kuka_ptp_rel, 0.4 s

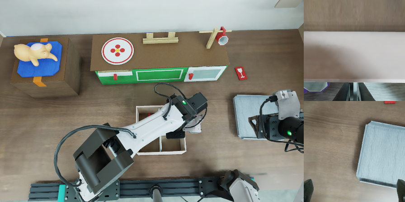R joints -38 59 65 -73 -20 -40, 205 -332 240, 49 5 -87, 11 -99 1, 84. L joints -56 115 86 -61 0 34, 216 -58 75, 0 0 -100, -100 -1 0, 6. Camera 68 28 791, 35 -1 -94, -3 -100 0

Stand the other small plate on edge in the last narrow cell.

R: GRIP(84.5)
L: PTP_REL {A1 -0.01, A2 0.11, A3 -0.63, A4 0.72, A5 0.00, A6 -0.01}
L: GRIP(0.0)
